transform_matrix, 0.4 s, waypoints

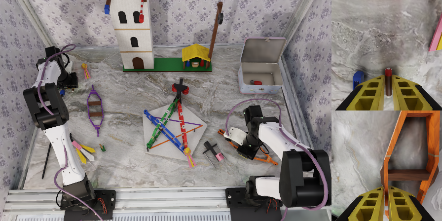R 174 -303 12, 0 -1 -100, 82 -58 0, 3. L 512 453 13, 26 3 -97, 13 -99 0, 9. Camera -152 2 953, 49 1 -87, -1 -100 -2
right matrix: 0.577 0.817 -0.001 0.174 0.817 -0.577 -0.009 -0.303 -0.008 0.004 -1.000 0.012; gripper: 0.003
left matrix: 0.957 0.131 0.258 0.512 0.127 -0.991 0.032 0.453 0.260 0.002 -0.966 0.013; gripper: 0.009

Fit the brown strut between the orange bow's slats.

right matrix: 0.562 0.827 -0.004 0.185 0.827 -0.562 -0.010 -0.286 -0.011 0.003 -1.000 0.063; gripper: 0.000
left matrix: 0.962 0.097 0.254 0.502 0.094 -0.995 0.023 0.442 0.255 0.001 -0.967 0.060; gripper: 0.000
